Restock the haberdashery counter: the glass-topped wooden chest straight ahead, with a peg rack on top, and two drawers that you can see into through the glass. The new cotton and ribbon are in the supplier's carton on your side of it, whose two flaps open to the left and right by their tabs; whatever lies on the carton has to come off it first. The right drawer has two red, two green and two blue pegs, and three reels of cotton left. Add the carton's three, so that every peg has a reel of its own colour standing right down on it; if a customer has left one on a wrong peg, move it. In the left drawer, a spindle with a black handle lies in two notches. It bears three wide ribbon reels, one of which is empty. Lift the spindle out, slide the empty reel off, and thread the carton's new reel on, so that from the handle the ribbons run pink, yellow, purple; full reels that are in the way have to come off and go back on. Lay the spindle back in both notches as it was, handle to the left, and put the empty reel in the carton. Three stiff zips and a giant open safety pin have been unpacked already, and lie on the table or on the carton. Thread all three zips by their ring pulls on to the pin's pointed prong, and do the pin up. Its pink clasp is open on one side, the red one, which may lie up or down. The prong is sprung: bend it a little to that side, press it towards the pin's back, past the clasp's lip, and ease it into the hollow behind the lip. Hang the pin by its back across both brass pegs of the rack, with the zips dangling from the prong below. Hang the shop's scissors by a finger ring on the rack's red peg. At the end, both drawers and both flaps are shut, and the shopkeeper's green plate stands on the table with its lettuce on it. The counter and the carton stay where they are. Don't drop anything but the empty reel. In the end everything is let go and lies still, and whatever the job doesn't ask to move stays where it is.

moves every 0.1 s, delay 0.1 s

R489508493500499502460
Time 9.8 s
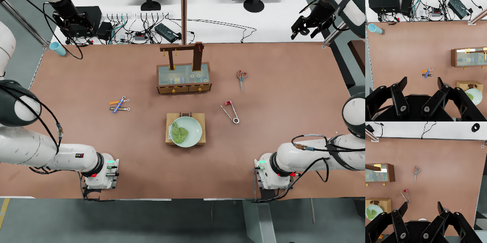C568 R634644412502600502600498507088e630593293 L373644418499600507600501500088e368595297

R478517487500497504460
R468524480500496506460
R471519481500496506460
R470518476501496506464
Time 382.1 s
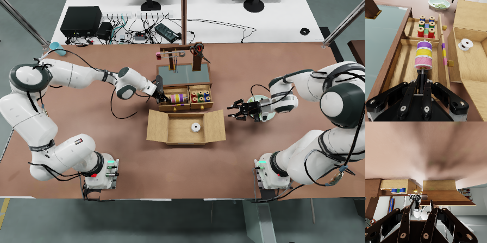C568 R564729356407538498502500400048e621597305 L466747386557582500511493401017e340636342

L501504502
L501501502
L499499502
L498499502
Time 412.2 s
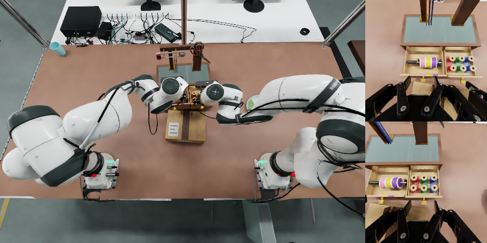C568 R526726372498592538600498509070e607597294 L480720373498593537600500507071e409604273

hold
hold
hold
hold
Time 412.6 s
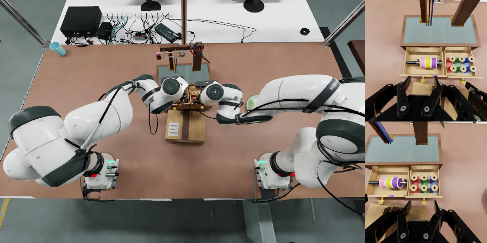C568 R526726372498592538600498509070e606597294 L480720373497593538600500508071e409604273

hold
hold
R501512497492501500474 L499513495495500500474
R501523495485501499474 L499526490491500499474
R502531496484500499474 L498537486487500499475
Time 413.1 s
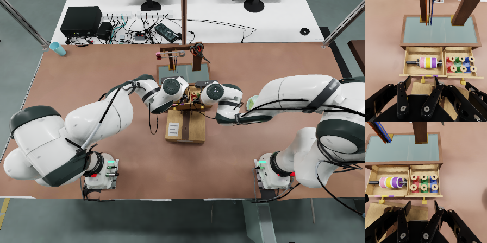C568 R526727371498594535600499508063e606597294 L480721373497593537600500508061e410604274

R501534501487499498489 L499542484484501498492
R500531505492499498500 L500538488487502498500
R499527505495499499500 L502532491490502499500
R497520509 L504524497494502499500
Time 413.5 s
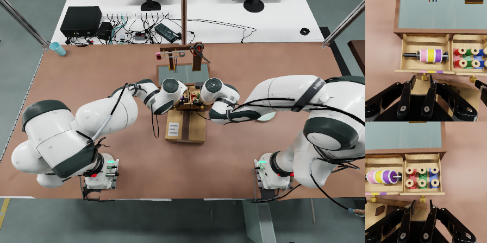C568 R527736370500597522600498507044e600600297 L478735369497597524600501509044e414607279

R497515512 L507519500496502498500
R497510521 L507514507498502498500
R496507529 L507510513499502497500
R496505538 L506505526499502497500
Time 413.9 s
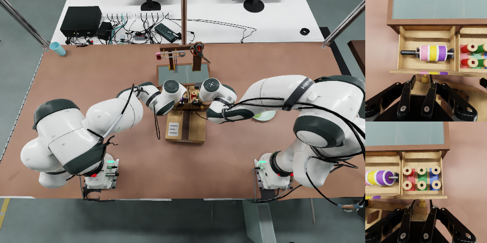C568 R527740373501598522600498508044e596603299 L477741370496598521600502509044e417610282

R495504544 L505501537499502497500
R495504549 L504498547500502497500
R495504550 L503497552500502497500e517518519
R495504550 L503497552e518520520
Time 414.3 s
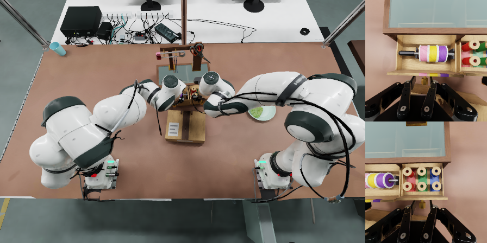C568 R526740383500598522600499508044e593605303 L477742379497598521600501509044e420613285

R495504550 L504497551
R496504537 L505497537
R496504534 L506497534
R496504530 L507496530
